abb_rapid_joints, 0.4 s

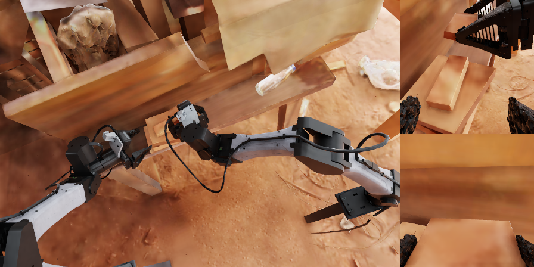R joints 60 140 102 21 43 12, 426 51 122, 95 24 -21, 25 -97 0, 82. L joints -17 99 45 26 45 25, 369 198 126, 38 -87 -32, -92 -38 -7, 73. Camera -11 10 839, 43 0 -90, -28 -95 -13
T_ROB_R: MoveAbsJ [59.5,140.0,101.6,21.2,43.4,12.2], vmax, fine, tool0;
T_ROB_R: g_MoveTo 82.3;
T_ROB_L: MoveAbsJ [-17.1,99.0,45.4,26.2,45.4,24.8], vmax, fine, tool0;
T_ROB_L: g_MoveTo 73.5;

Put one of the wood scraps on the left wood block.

T_ROB_R: MoveAbsJ [61.9,149.4,117.0,12.3,48.1,13.4], vmax, fine, tool0;
T_ROB_R: g_MoveTo 41.9;
T_ROB_L: MoveAbsJ [-14.7,83.1,34.4,24.8,36.6,15.1], vmax, fine, tool0;
T_ROB_L: g_MoveTo 91.4;
